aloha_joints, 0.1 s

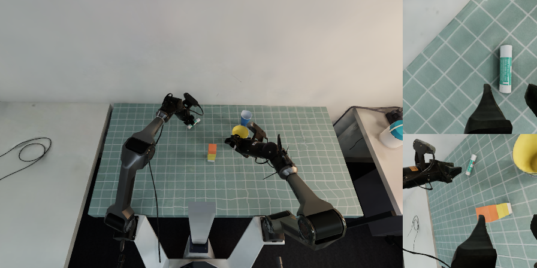R joints 14 69 -45 41 35 10, 292 -139 194, 48 51 -71, -21 -72 -66, 57. L joints -23 132 -116 -6 56 24, 502 64 74, 28 -23 -93, -72 -70 -5, 45. Camera -143 -9 1022, 51 0 -86, 1 -100 0
[-0.397, 2.308, -2.032, -0.097, 0.971, 0.427, 0.45, 0.252, 1.213, -0.785, 0.717, 0.604, 0.181, 0.56]

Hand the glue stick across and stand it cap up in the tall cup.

[-0.409, 2.337, -2.053, -0.103, 0.984, 0.433, 0.45, 0.241, 1.200, -0.776, 0.755, 0.613, 0.141, 0.57]
